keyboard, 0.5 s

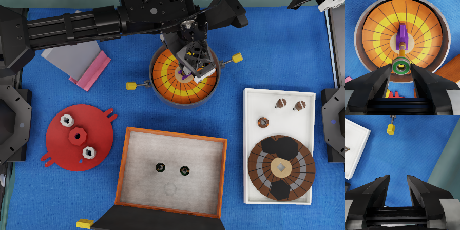R 220 548 357, -27 96 -11, -40 0 91, 25. L 14 650 266, -1 100 0, 55 1 -83, 27. Camera 792, -2 98 21, 100 2 0

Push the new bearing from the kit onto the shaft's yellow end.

L> f13 x27
